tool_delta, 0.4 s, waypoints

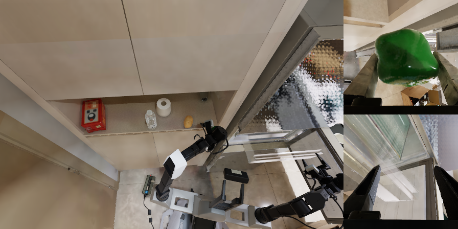R 809 979 285, -2 24 97, 51 -83 21, 73. L 277 922 423, 46 61 64, 81 -58 -3, 73. Camera 1311, 0 86 51, 100 0 0

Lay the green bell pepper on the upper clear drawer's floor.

R565499484510509527510 L472526493481483485460
